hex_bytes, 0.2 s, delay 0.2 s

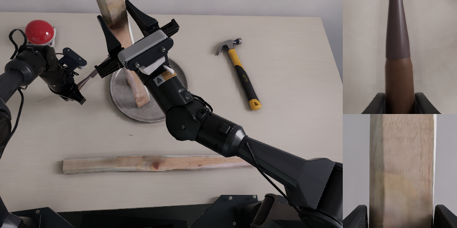R -61 408 354, -59 -21 78, 81 -12 57, 49. L -237 804 385, 8 99 6, 79 -3 -62, 21. Camera 854, 9 92 38, 100 -9 0

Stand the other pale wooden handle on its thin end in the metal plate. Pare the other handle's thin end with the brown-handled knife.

8B58277F080E836816EB47E980686A7F880080FFFF
